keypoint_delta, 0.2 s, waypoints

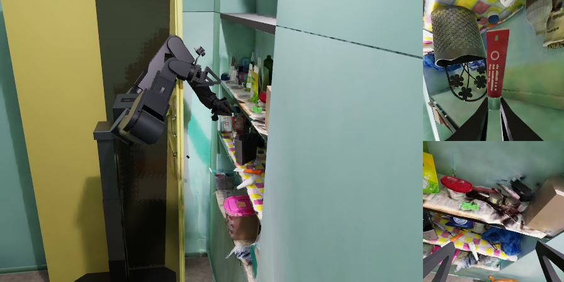R 12 299 1470, 92 37 13, 24 -27 -93, 99. L 102 560 1948, 75 37 -54, 63 -17 76, 14. Camera 758, 0 34 94, 100 0 0

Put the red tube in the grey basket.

L495508430511450498532447517
